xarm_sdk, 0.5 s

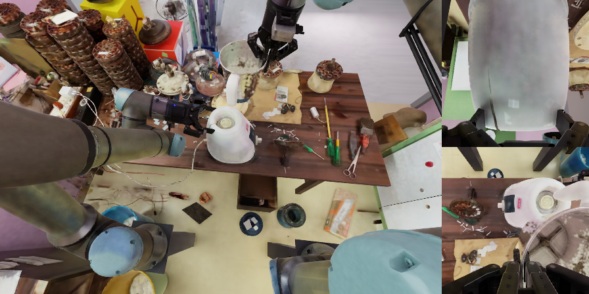R 523 -52 386, 0 11 -99, 2 99 11, 5. L 439 94 210, 5 -94 -34, 100 5 0, 88. Camera 77 10 773, 42 8 -91, 10 -99 -4
right.set_servo_cartesian([523.0, -52.0, 385.6, 173.9, 0.0, 178.9])
right.set_gripper_position(49)
left.set_servo_cartesian([438.8, 94.0, 209.8, 179.3, 70.0, 92.1])
left.set_gripper_position(850)

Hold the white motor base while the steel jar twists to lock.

right.set_servo_cartesian([514.0, -30.2, 385.3, 173.9, 0.0, 187.7])
right.set_gripper_position(0)
left.set_servo_cartesian([438.6, 94.1, 206.8, 180.6, 69.7, 93.5])
